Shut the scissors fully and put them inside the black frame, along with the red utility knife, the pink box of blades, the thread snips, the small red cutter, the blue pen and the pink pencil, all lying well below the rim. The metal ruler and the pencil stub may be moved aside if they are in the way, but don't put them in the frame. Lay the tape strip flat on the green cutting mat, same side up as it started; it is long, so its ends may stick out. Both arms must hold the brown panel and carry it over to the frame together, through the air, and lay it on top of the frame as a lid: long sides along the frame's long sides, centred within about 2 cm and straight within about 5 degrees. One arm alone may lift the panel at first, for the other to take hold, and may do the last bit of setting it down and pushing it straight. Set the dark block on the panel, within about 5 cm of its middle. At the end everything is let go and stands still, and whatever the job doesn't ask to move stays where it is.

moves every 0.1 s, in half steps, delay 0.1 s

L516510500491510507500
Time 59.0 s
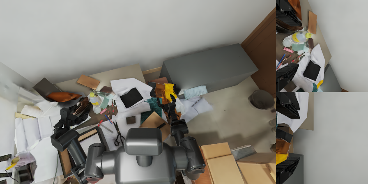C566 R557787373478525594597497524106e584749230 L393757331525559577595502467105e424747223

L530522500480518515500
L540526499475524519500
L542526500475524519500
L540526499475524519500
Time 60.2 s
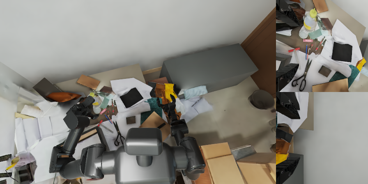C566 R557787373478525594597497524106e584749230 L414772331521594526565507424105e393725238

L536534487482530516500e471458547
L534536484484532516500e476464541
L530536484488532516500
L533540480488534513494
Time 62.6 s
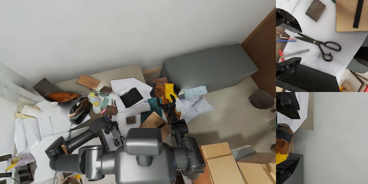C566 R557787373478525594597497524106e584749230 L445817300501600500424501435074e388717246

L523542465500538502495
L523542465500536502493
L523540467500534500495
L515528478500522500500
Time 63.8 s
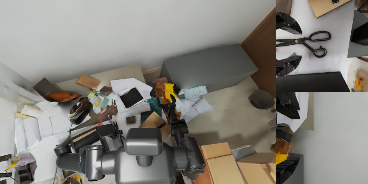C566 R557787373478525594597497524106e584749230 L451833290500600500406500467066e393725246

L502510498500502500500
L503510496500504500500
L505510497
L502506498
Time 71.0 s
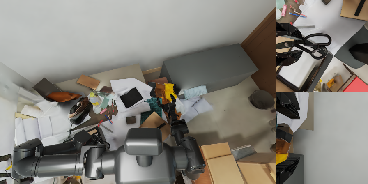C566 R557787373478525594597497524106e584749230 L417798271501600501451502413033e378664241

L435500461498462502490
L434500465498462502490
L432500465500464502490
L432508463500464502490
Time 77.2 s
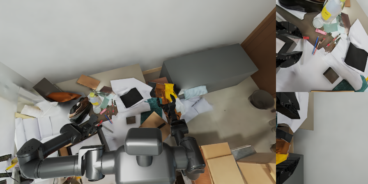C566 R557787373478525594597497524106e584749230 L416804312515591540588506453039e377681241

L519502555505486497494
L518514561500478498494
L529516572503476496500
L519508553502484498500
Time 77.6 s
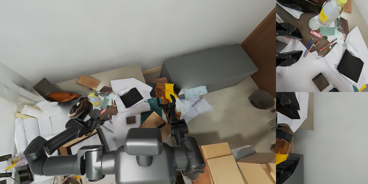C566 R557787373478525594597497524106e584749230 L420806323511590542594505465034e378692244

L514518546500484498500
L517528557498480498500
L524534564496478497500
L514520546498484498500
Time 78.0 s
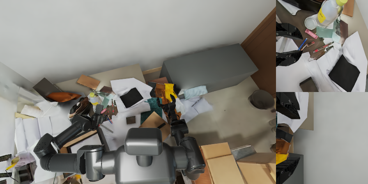C566 R557787373478525594597497524106e584749230 L424812332506591541597503478033e383705249

L512526542498484498500e530558520
L510542546496480499500e541570528
L522550549494478497500
L511532536496484499500
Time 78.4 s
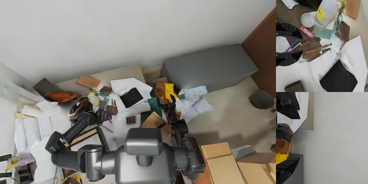C566 R557787373478525594597497524106e584749230 L427820341502592539599502490033e390718256

L511532538496484497500
L510546542494482497500
L516550545492480497500
L508536531494484499500
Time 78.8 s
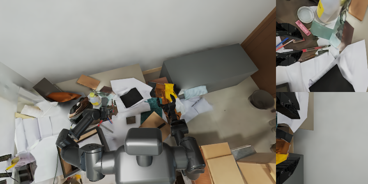C566 R557787373478525594597497524106e584749230 L430828349499593535600500502033e398726263

L506528527496488499500
L505528525496488499500
L509526523496490499500
L506522519498492500500
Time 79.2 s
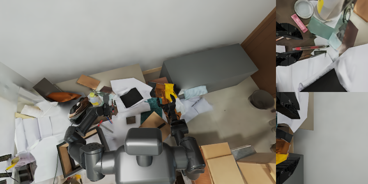C566 R557787373478525594597497524106e584749230 L432834353497595532600500510033e405731269

L502516514498492500500
L502514512498494500500
L502510512
L503508508500496500500
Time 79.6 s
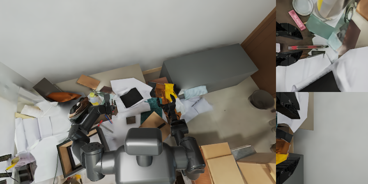C566 R557787373478525594597497524106e584749230 L432837356496595531599500513033e410732272

L503508506
L501508506498496500500
L501506508
L503506508500496500500
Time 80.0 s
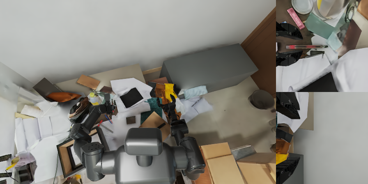C566 R557787373478525594597497524106e584749230 L432838357495595530599500516033e412733274

L501504504
hold
hold
hold
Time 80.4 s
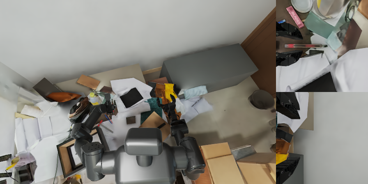C566 R557787373478525594597497524106e584749230 L433839358495595530599500517033e413733275

L498504500
L500508500
L504510499
L506510499
L504510501
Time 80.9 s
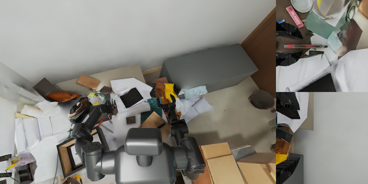C566 R557787373478525594597497524106e584749230 L433840358494595530599500517033e414734275

L504510501
L504508501
L504508501
L504508501
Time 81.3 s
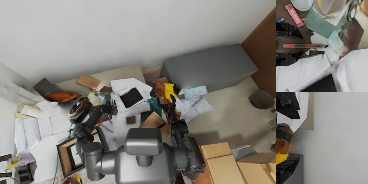C566 R557787373478525594597497524106e584749230 L433842358494595530599500517033e415734275

L504510501
L504510501
L504506501
L504504501
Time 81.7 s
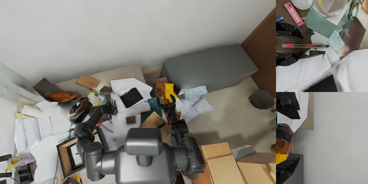C566 R557787373478525594597497524106e584749230 L433844358494595530599500517033e416735276

L502506500
L502508500
L502508500
L504506503
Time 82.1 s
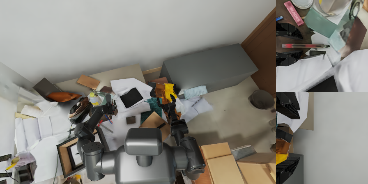C566 R557787373478525594597497524106e584749230 L433845358494595530599500517033e416735276

L504506501
L504506501
L502508500
L502506498498502498467
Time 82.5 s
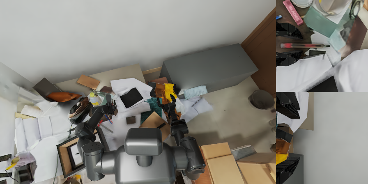C566 R557787373478525594597497524106e584749230 L433846358494595531599500517033e417735277

L500500500500500500467
L500500500500500500476
L502500500500500500489
L502500500500500498488
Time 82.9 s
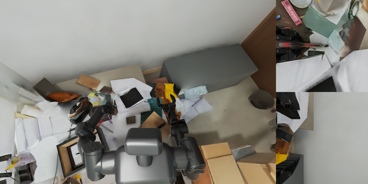C566 R557787373478525594597497524106e584749230 L433846359494595531598500517013e417735277

L502500498500500500488
hold
L497472490
L494442483500502498490
L480416471500506498490
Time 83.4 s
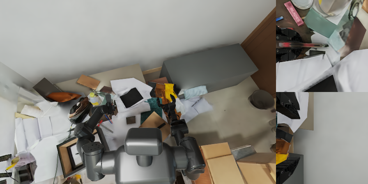C566 R557787373478525594597497524106e584749230 L432841357495595530599500517013e412733273

L475404458502508500490
L471402450502506500490
L475404448500506500490
L473402448500508500490e442458440
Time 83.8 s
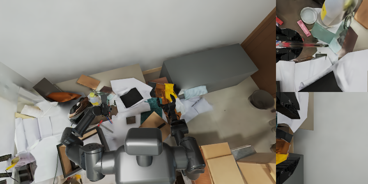C566 R557787373478525594597497524106e584749230 L427822347496595530599500513013e398726262

L474402450502508500490e446452440
L468410441502510500490
L463418432502514500490
L463444432500518500490
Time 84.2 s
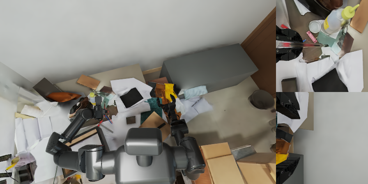C566 R557787373478525594597497524106e584749230 L420804335499595531600499506013e386713252

L466466435500520502490
L468478435500518502490
L481488459500512500490
L480496457498514500490
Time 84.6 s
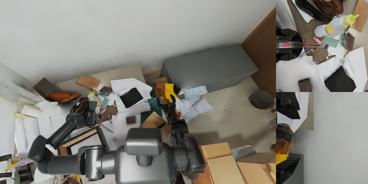C566 R557787373478525594597497524106e584749230 L414798324502595531600500494013e379694245

L475498444500520500490
L461500428499522504490
L481506445496514501490
L479506447496514501490
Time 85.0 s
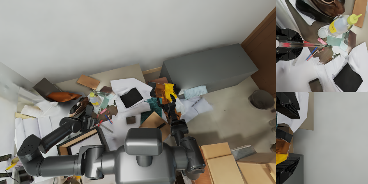C566 R557787373478525594597497524106e584749230 L409798314505595531598501482013e377677244

L476502442500520500490
L464502424498522502490e510414514
L479504445496514499490e508448513
L479504447496514499490
